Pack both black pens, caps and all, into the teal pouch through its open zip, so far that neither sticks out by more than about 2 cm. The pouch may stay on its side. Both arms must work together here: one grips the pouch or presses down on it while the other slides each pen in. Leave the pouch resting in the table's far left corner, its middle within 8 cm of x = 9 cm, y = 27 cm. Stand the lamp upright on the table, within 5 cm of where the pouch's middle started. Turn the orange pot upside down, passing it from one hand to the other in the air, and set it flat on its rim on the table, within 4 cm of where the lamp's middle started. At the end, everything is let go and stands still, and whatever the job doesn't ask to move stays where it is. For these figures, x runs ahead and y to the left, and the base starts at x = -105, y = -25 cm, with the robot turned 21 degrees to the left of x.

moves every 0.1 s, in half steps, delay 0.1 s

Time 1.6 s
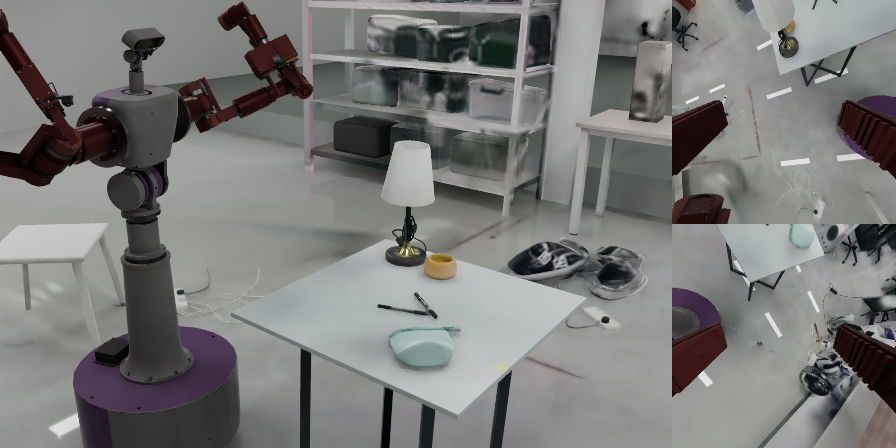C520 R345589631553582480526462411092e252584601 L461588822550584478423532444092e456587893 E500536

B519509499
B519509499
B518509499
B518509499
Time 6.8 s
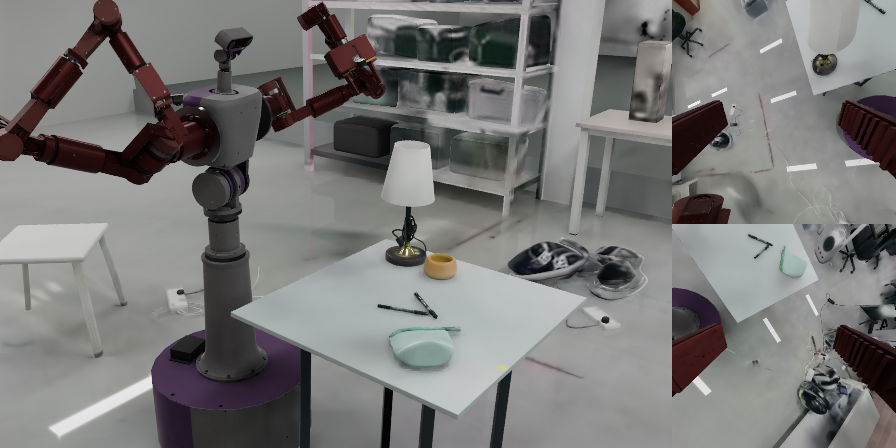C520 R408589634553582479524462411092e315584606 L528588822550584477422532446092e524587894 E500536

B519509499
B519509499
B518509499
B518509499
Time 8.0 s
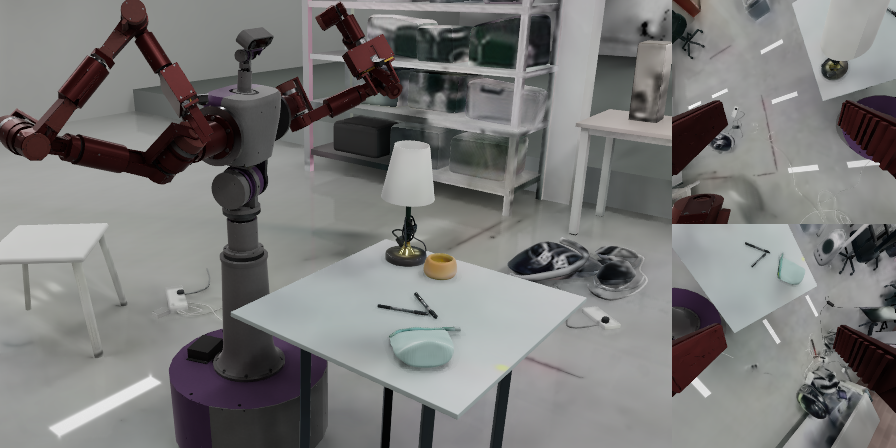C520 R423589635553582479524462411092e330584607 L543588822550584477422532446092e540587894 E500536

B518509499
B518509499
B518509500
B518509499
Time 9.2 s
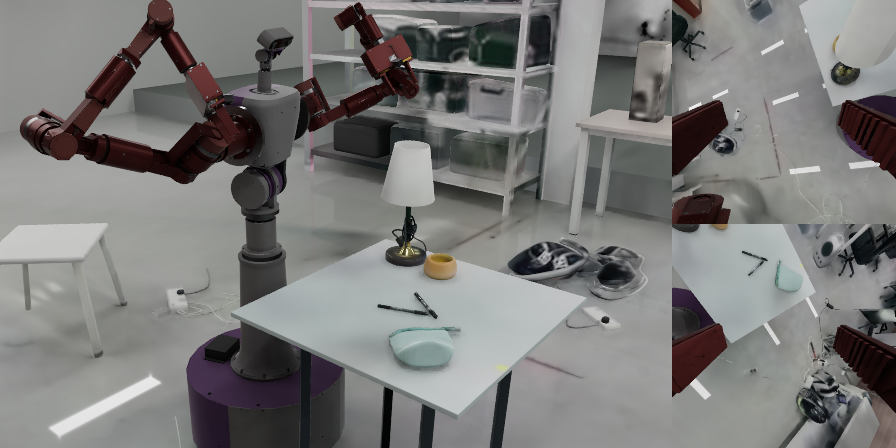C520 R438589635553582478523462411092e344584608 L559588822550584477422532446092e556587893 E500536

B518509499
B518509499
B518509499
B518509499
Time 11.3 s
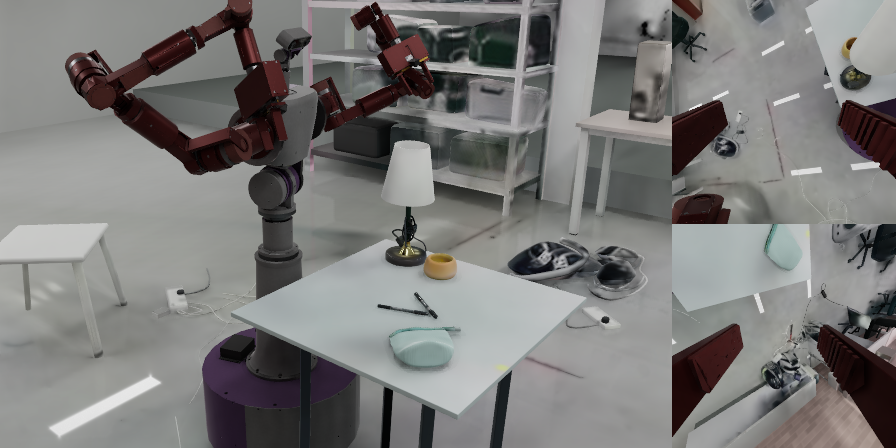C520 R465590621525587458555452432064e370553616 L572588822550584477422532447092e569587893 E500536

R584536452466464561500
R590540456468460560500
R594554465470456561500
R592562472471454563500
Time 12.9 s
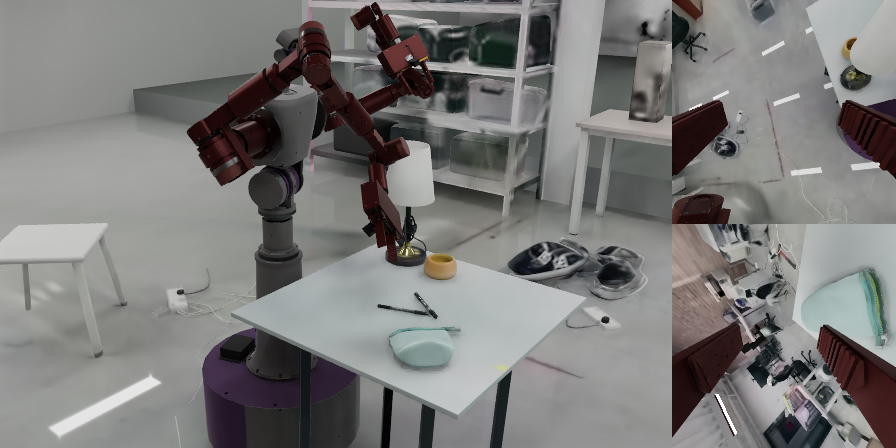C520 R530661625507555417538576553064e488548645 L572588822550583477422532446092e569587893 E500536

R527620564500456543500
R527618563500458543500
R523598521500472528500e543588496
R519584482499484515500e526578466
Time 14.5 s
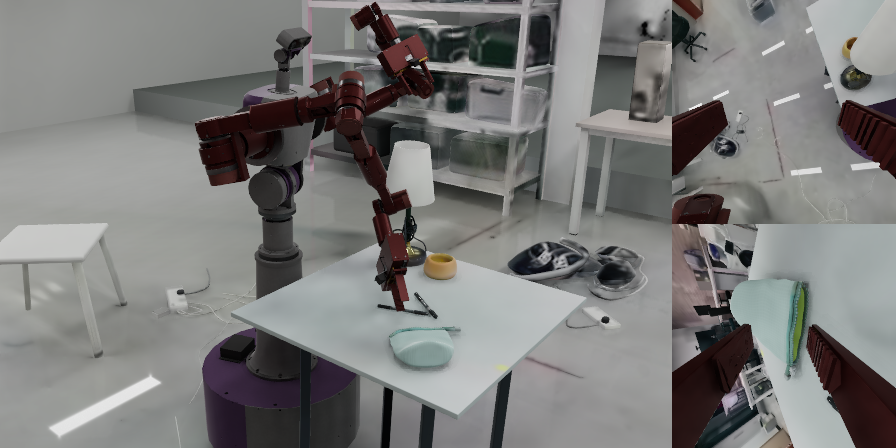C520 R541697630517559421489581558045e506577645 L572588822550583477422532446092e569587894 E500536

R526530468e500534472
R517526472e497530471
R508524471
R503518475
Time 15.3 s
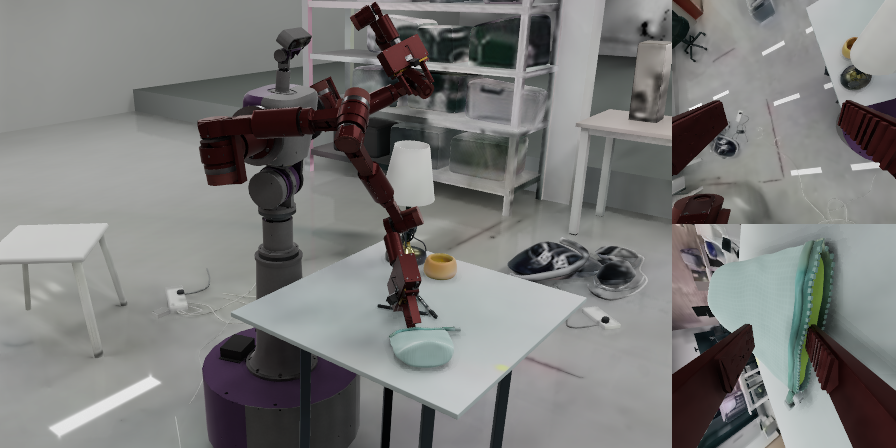C520 R547706618516559421489581558043e506585639 L572588822550583477422532446092e569587894 E500536

R501502491500502500460
R499500496501502502460
R499500498501500502479
R500500500500500500490
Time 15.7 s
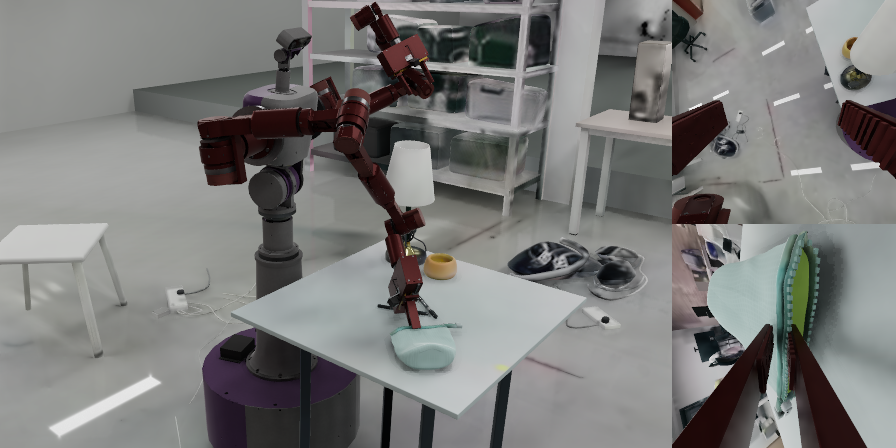C520 R547707616516559420488581557010e506586638 L572588822550583477422532446092e569587894 E500536

R500502500500500500491
R500502500502500499491
hold
hold
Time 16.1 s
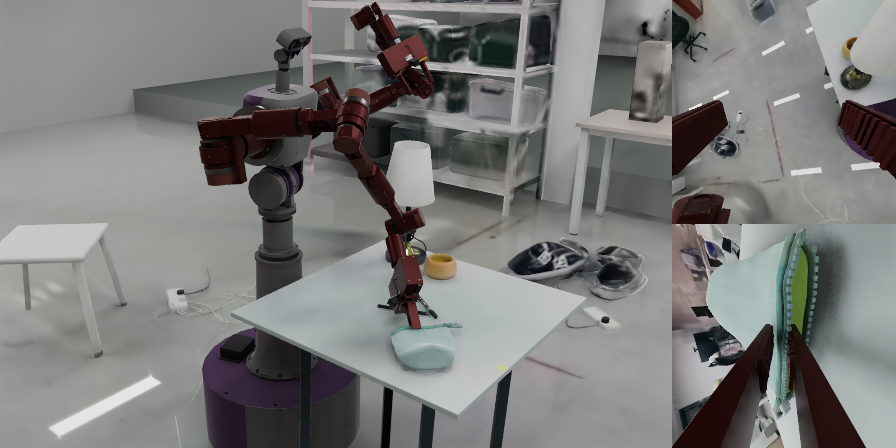C520 R547707616516559421489581558010e505586638 L572588822550583477422532446092e569587894 E500536

hold
hold
R500490500495500498491
R500482500490500497491
R503464501480500497491 Le480488527
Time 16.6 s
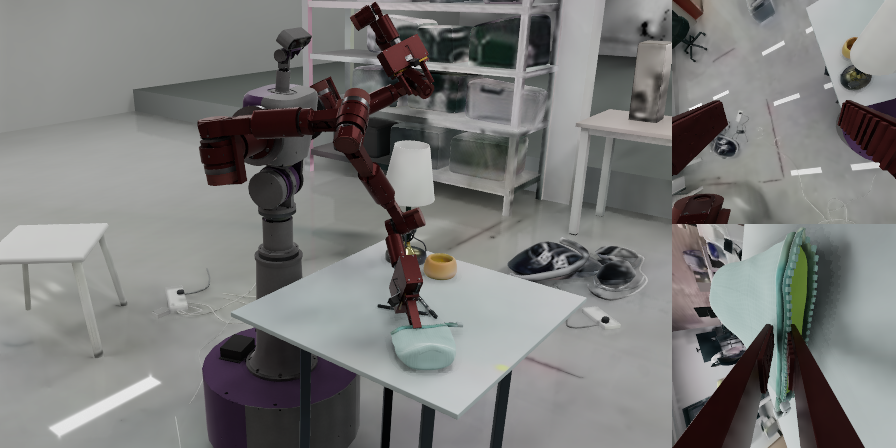C520 R548705616516557419490582556009e506586639 L572588822550583477422532446092e569587894 E500536

R503446501472498494492 Le474484534
R515444511469488491494
R527444520467478492500
R540452532471466492500e513512534
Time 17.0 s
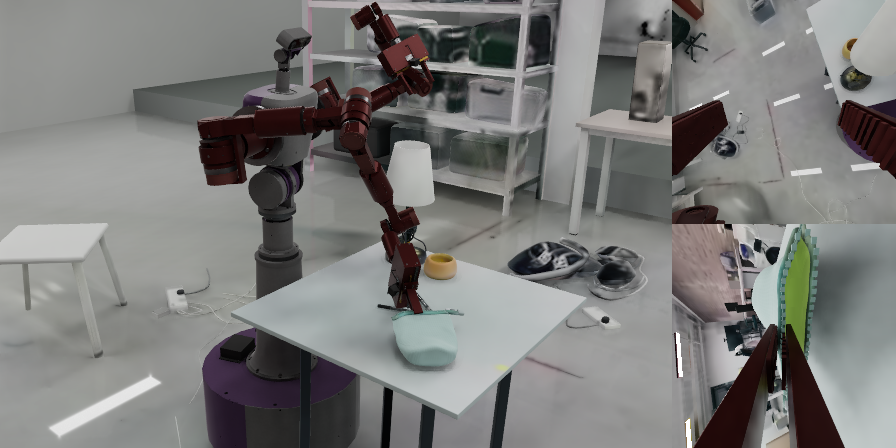C520 R549694617523538410492592537003e509586648 L572588822550583477422532446092e567585897 E500536

R550458541473456491500e509514522 Le477486528
R555474543482450492500 Le476484531
R561486547490448497499
R560494550496446500499e495490487
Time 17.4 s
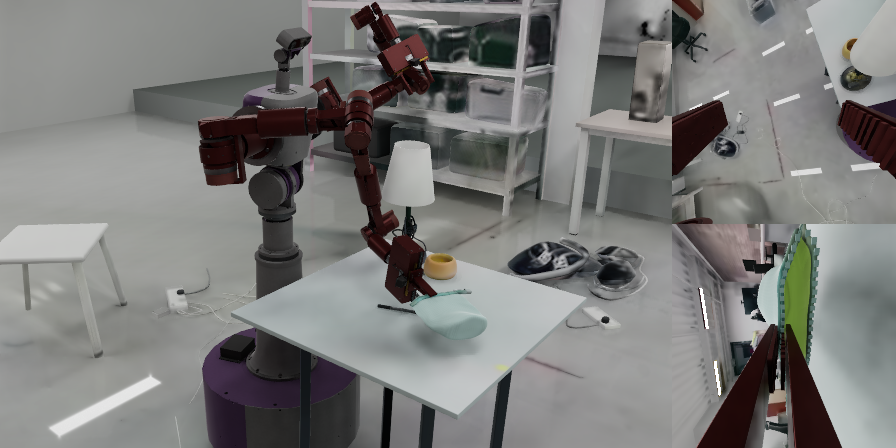C520 R560687626554521418489598518002e511587654 L572588822550583477422532446092e565584900 E500536

R562496549499444498499e491490467
R561500547500444500499 L504502488499502503460
R561500547500444500499 L508504476497504503460e492492507
R560498550500444500499e489484466 L515508449495506508460e503494492
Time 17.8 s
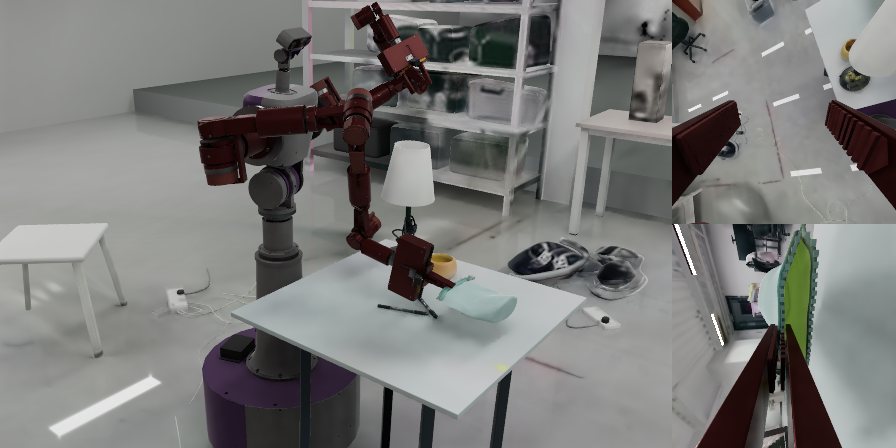C520 R574686637583520448484598511002e510584652 L573588820549584476421531447063e565584899 E500536

R561498551498444501499e484488455 L521510427492508514460
R558500544500444500499 L530516400489514517460
R559500546500444500499 L538520376488516520476
R559498548498444501499 L541524368489516521500
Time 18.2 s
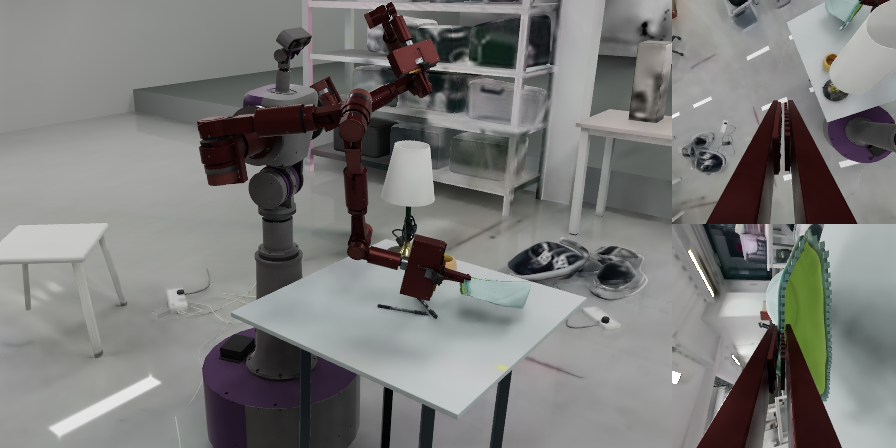C520 R588687649597520488480598503002e508581646 L578590803538586466414519452001e568584893 E500536

R557498549498444501499e489504466 L542528366486516520500
R555508547496448506499e492506469 L546534369486512518500
R551520543494452511499 L547540372488510518500
R542538537489460521499 L550548375489508515500
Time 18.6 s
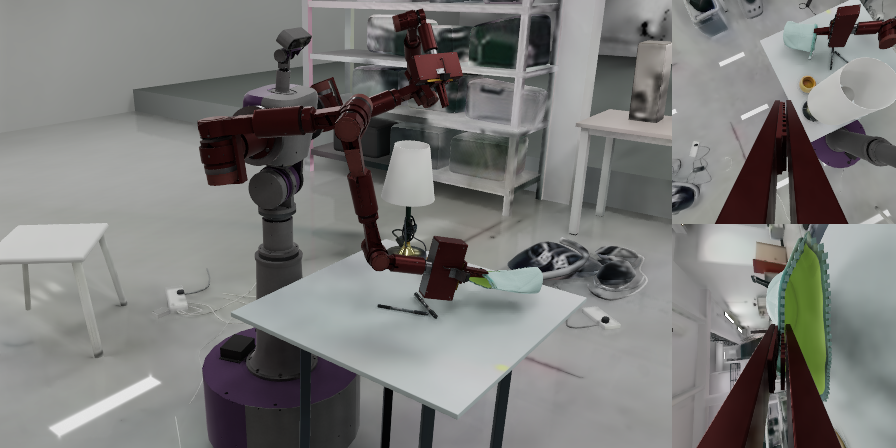C520 R600687659593523527478597493002e507581642 L587597774521586454408501460000e576588878 E500536

R538552532486468529499 L550554375488506513500
R525550520487480528499 L553558381488506509500
R515548511486488525499e503504507 L555564382490504506500
R507544506487494522499e501504502 L552572385490504506500e515546428
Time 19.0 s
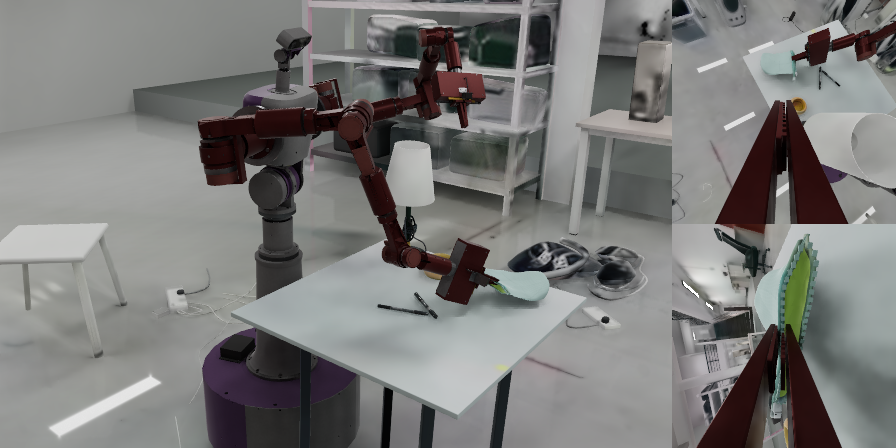C520 R608696664580543542462590479003e508582645 L598608747511583445407490466000e581595863 E500536

R499544503488498520500 L551578390491504504500e510548427
R496536501491498516500 L553586393492500501500
R496528501494498511495 L552588398491500499500
R498516501496500506537e496504484 L551596405493500498500
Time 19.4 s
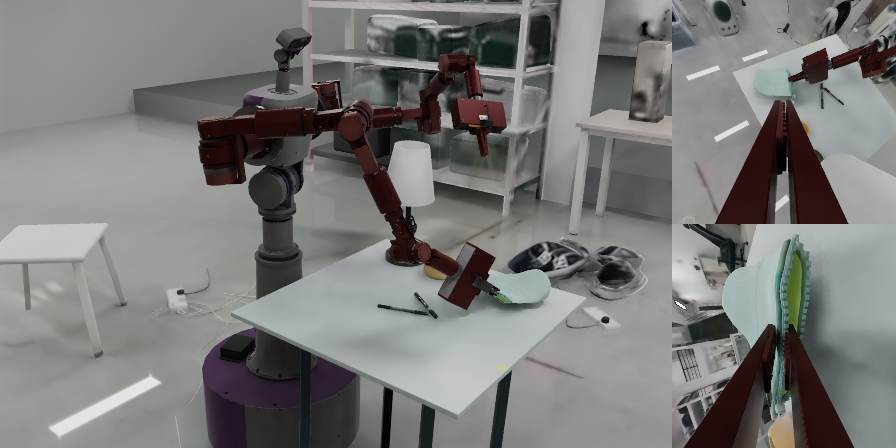C520 R608704664573555540451583474007e508582646 L609625722508579439406485469000e583605847 E500536

R499508503499500503536e492504475 L547598411494500496500
R502502499500500500519 L540604416494500491500
L536608422494500490500
R495496498500500500513 L531614430496502489500
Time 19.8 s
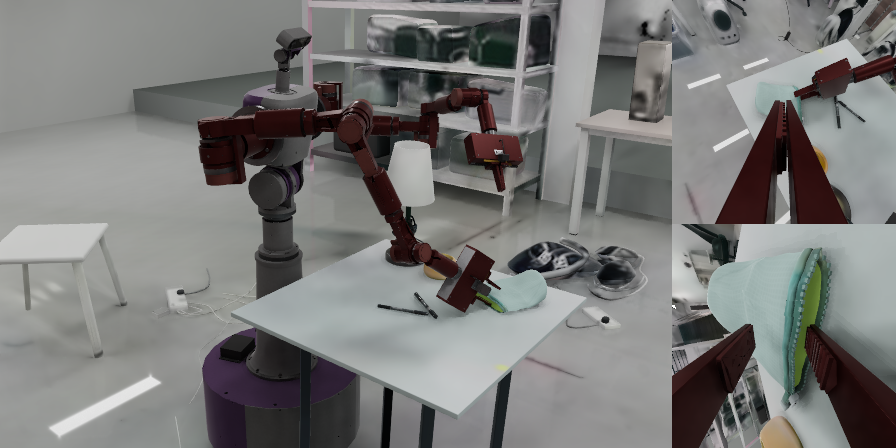C520 R607707665571558539449581472042e508583644 L618646703511575435406487469000e581615835 E500536

R490490495500500500513 L525616437497502486500
R480482488e483478474 L521616443499500486500
R473472480e479468468 L519616445499500486500
R470466477 L517602457498502488500
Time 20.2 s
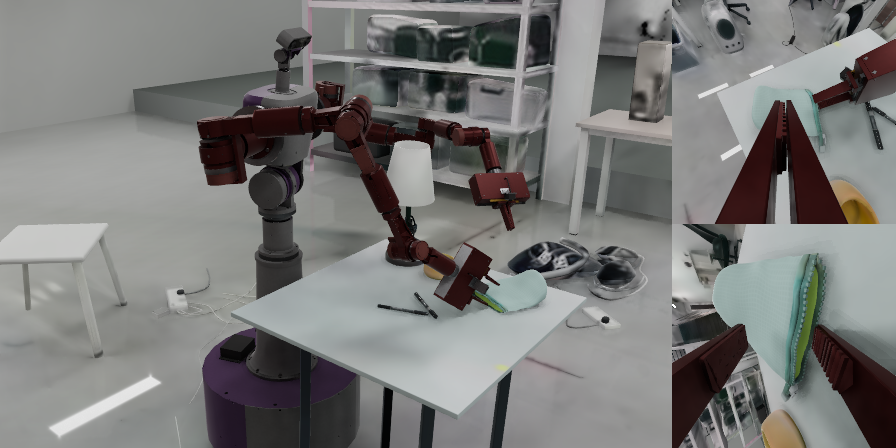C520 R604704663571558539449581472055e506580642 L623671689517572433405495470000e577627825 E500536

R467466476 L512592465499502492500
R468466478 L511580474
R470468479 L512564480
R479478485 L508542486
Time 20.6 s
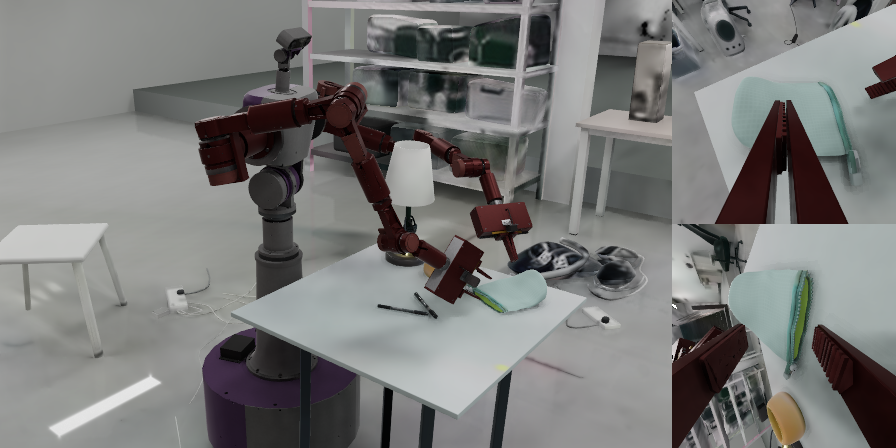C520 R597697659571558539449581472055e502572638 L625690682520571432404499471000e572635817 E500536

R487486490 L506524493
R494494496 L508510499
L508500503
L508498503
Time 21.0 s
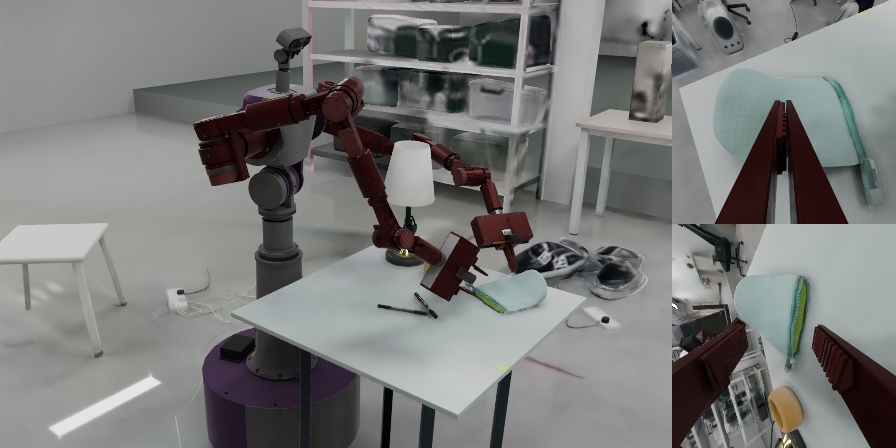C520 R595694657571558539449581472055e500569637 L625695680520571432404499471000e570637813 E500536

L508498503
L508496503
L508496503
L504498500
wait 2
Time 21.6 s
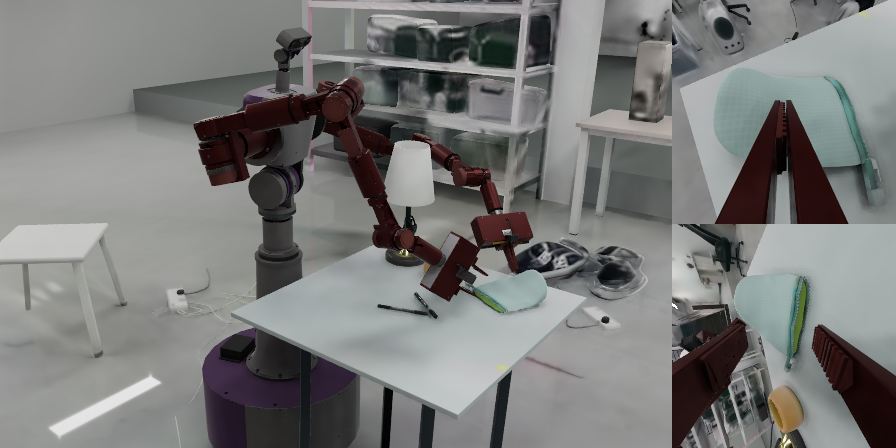C520 R595694657571558539449581472055e499568637 L626695680520571432404500471000e570637814 E500536

hold
R491500505509514512491 L498508501
R483500511516530524491 L496516501
R475500518525552536500 L496522501
R464500525533570545500 L496526500
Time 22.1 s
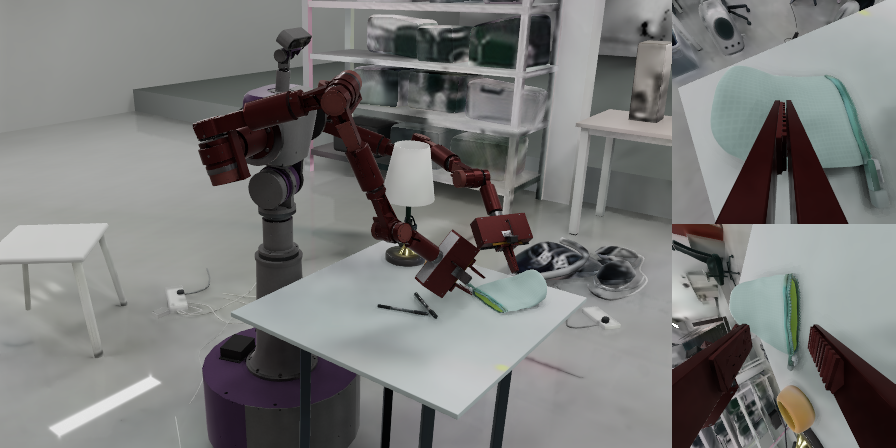C520 R592695657570564532436576489048e499564641 L625696680520571432404500471000e570638814 E500536

R463498525531578542500 L496524500
R460500524529582536500 L496520501
R462498528526584528500e498464655 L498518501
R463498527525586525500 L500516500
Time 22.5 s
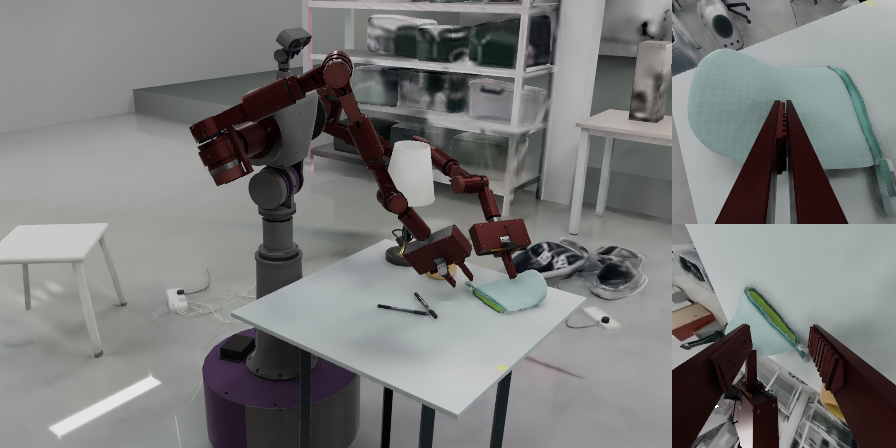C520 R584695663561578510428550549047e498553663 L625701680520571432404500471000e569640814 E500536

R461498528530584512500 L500508500
R476500520517558504500
R486500514505534507500
R475502523510562513500
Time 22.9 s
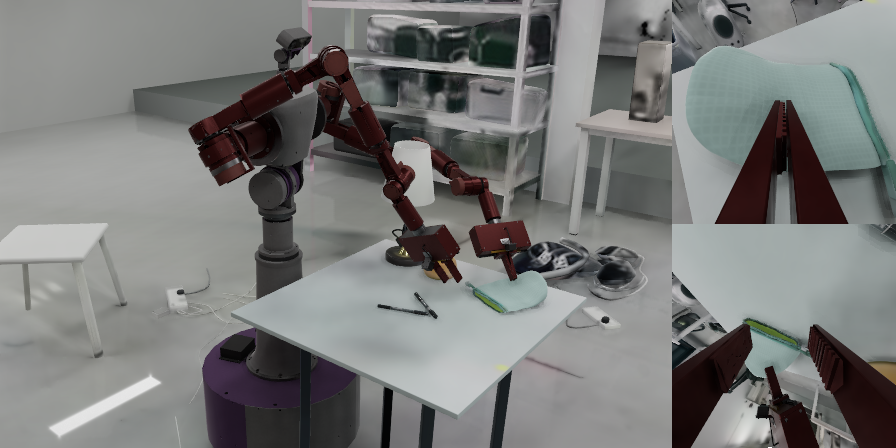C520 R578695665556583495450538578047e497550678 L625702680521570432404500471000e569641814 E500536

R465500531516594509500
R445504541521620509500e502504499
R427508545522634502500
R430506542515620494500
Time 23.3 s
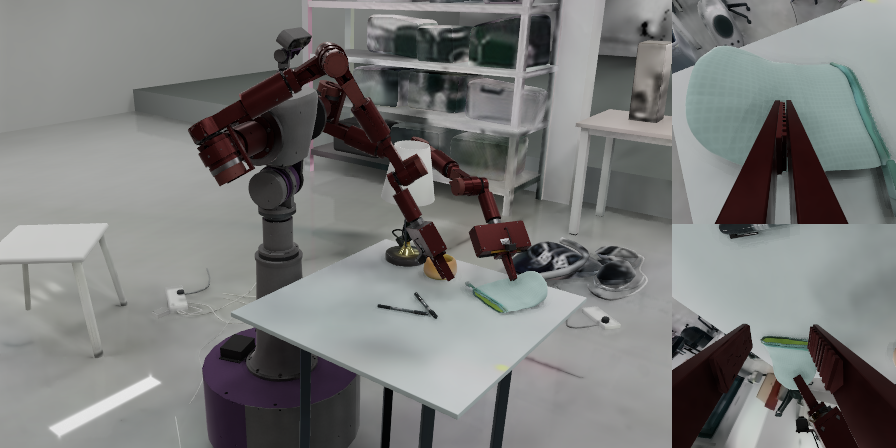C520 R573694668546584472503530595047e497550677 L625702680521570432404500471000e569641814 E500536

R451502534504594481500e530546488
R461502526499590475500e538562481
R461500522494588468500
R459502527493584464500
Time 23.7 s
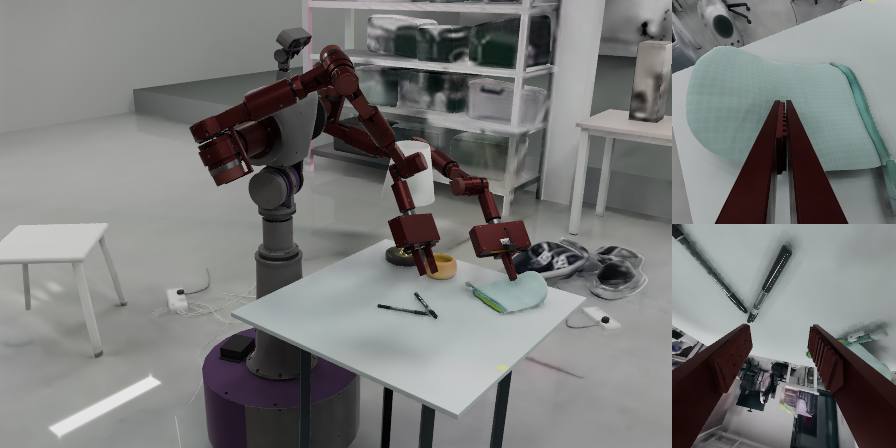C520 R562694674528580446573518565047e503561677 L625702680521571432404500471000e569641814 E500536

R468514517490564469500e541594484
R476530509492548473500e538598481
R488546496496526484500
R497558486499508496500
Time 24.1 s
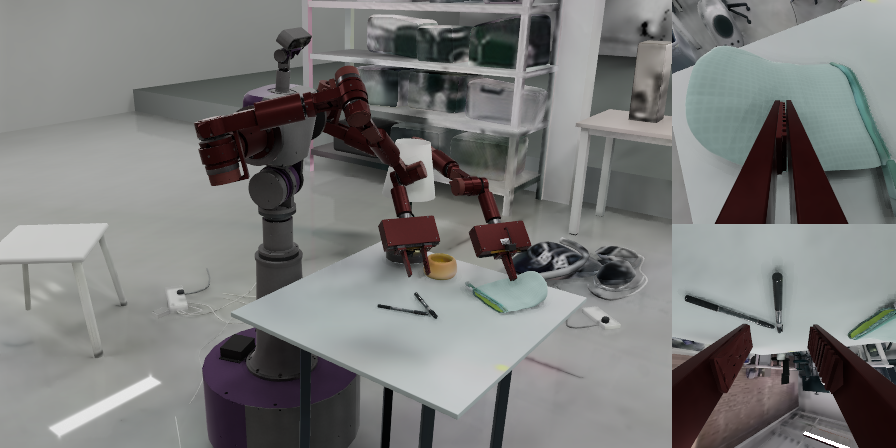C520 R556698677518571432597501526047e511579674 L625702680521571432404500471000e569641814 E500536

R501544487e514558471
R501530491e511552461
R498516494
R500506500
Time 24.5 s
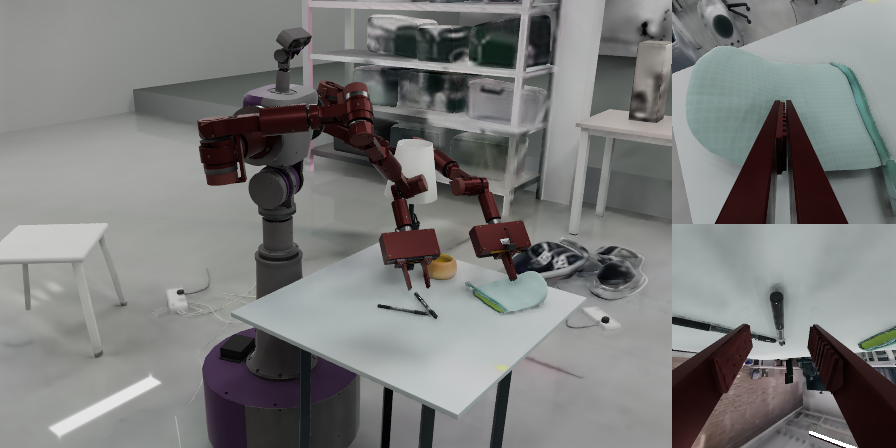C520 R556706675517570431597500524047e513589670 L625702680521571432404500471000e569641814 E500536

hold
hold
hold
hold
R495506504510496503482
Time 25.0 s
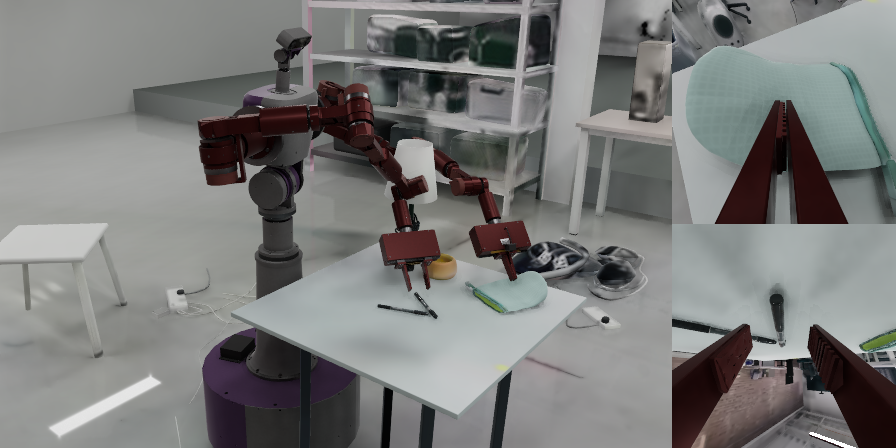C520 R557706674517570431597500523047e513589669 L625702680521571432404500471000e569641814 E500536

R490512506517494504482
R494516500511498502494e498520449
R500522496e501542459
R499522498
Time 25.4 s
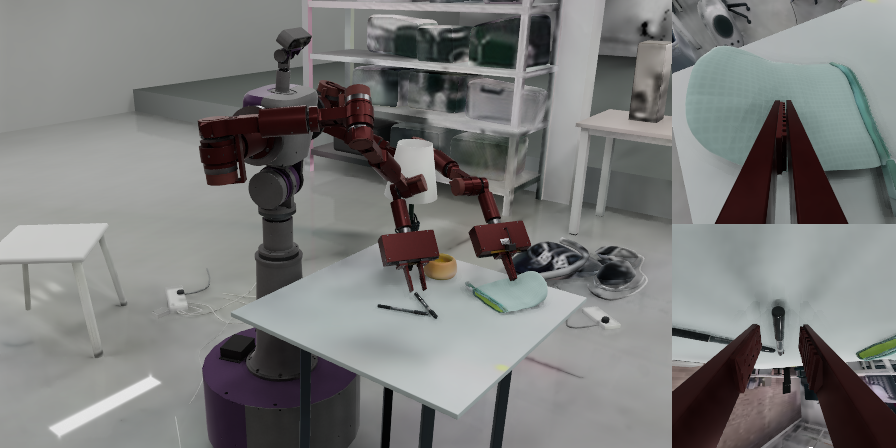C520 R556709675518576437597499526031e513591662 L625702680521571432404500471000e569641814 E500536

R499516498
R501510497500498500469e501526480
R499504498500498500470e499530475
R498502501501500502491
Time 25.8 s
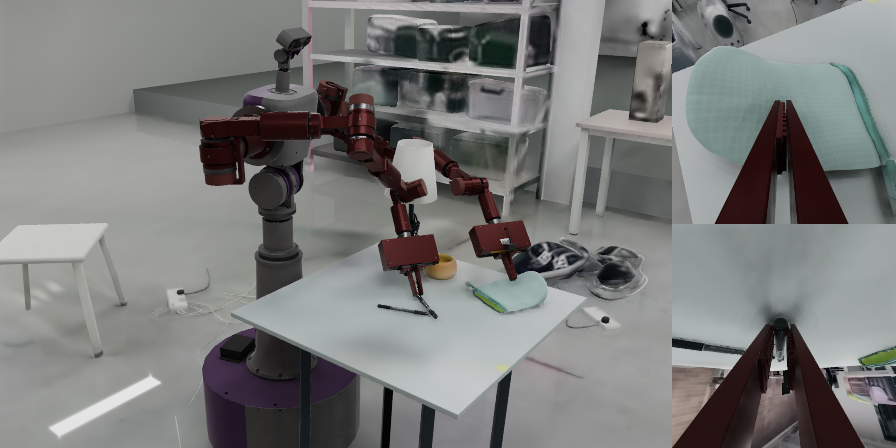C520 R556711675518576437596499527010e513596659 L625702680521571432404500471000e569641814 E500536

R499502498500502500491
R500502500500502500491
hold
hold
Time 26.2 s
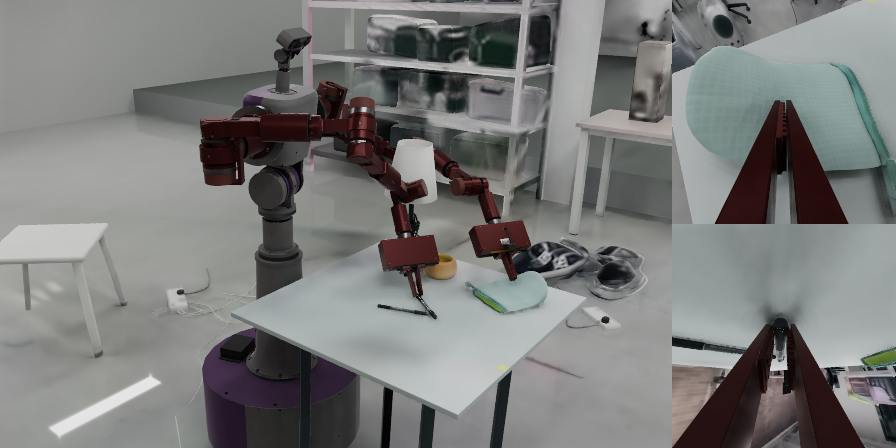C520 R556712674517576437597499526010e513597657 L625702680521571432404500471000e569641814 E500536

R500480500
R500460500
R506462483509474507491
R512470463519448516491e462444390
